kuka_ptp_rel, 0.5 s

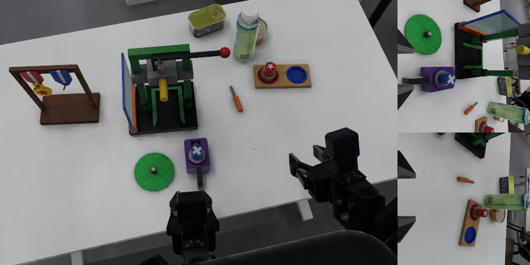R joints 25 -37 8 -126 -41 37 -21, 376 -236 116, 75 14 -65, 18 -98 0, 49. L joints 7 23 -52 -117 36 24 58, 326 19 109, 81 -5 -59, -7 -100 -1, 40. Camera 136 32 900, 39 -6 -92, -16 -99 0

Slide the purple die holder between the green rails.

R: GRIP(50.2)
L: PTP_REL {A1 -3.73, A2 -5.52, A3 -0.07, A4 11.35, A5 -1.35, A6 -3.61, A7 -3.63}
L: GRIP(40.0)
